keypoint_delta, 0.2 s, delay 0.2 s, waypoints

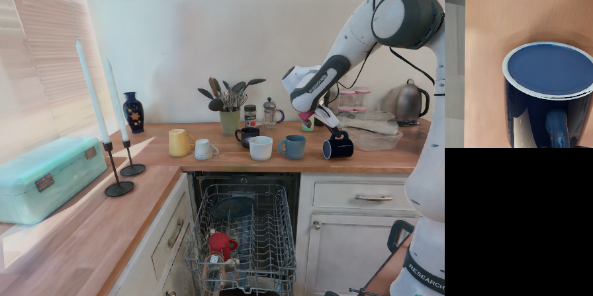R 457 363 951, 63 77 2, -4 1 100, 22. Camera 473, -3 39 92, 100 6 0

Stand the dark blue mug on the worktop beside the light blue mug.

R544477495424542503425540494
